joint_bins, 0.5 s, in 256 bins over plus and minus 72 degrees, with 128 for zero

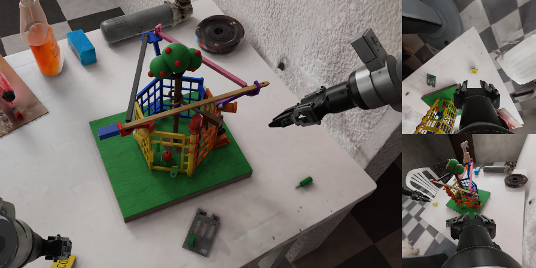R joints 47 16 -103 118 101 -31 0, 447 -187 203, 40 52 -76, 54 -80 -26, 19. L joints -22 -8 87 -120 77 -43 24, 389 276 93, 26 -19 -95, 41 91 -7, 48. Camera 66 184 845, 51 -28 -81, -38 -92 8

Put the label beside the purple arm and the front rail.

128 128 128 128 128 128 128 48 131 127 130 127 130 131 133 122
